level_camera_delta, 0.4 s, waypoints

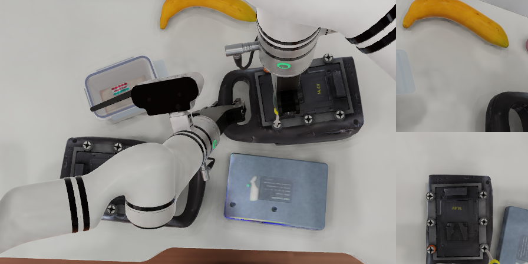R 73 572 209, 8 100 1, 11 1 -99, 19. L 0 757 259, 28 77 57, 94 -34 0, 34. Camera 800, -6 96 27, 100 7 0

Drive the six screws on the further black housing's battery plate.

R499471502499452500481 L499500500500500499466
